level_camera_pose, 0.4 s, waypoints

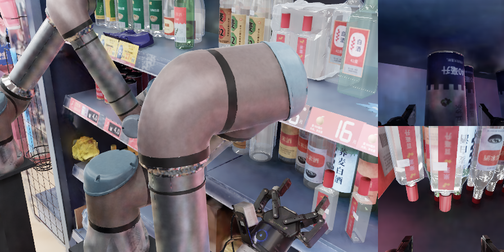R 246 460 722, 64 -54 55, -65 0 76, 87. L -13 518 1529, 28 31 91, -96 0 30, 82. Camera 947, 0 40 92, 100 0 0
R562615430564446555435500576087 L497630632528531591404500530082

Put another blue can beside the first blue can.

L499630639528531591404500530082
